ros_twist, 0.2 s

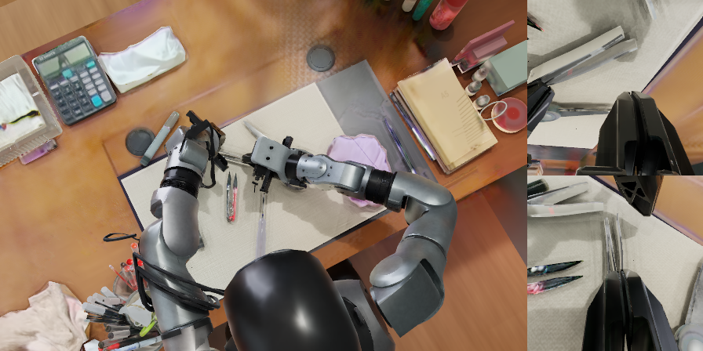R 316 -46 23, 58 62 -53, 73 -68 -1, 0. L 375 -14 35, 21 -35 -91, 92 39 6, 0. Camera 107 15 944, 18 -8 -98, -42 -91 0

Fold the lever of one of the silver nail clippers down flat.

right_twist: {linear: {x: -0.001, y: -0.001, z: -0.002}, angular: {x: 0.00, y: 0.00, z: 0.00}}
right_gripper: {position: 0.000}
left_twist: {linear: {x: -0.002, y: 0.001, z: -0.024}, angular: {x: 0.00, y: 0.00, z: 0.00}}
left_gripper: {position: 0.000}
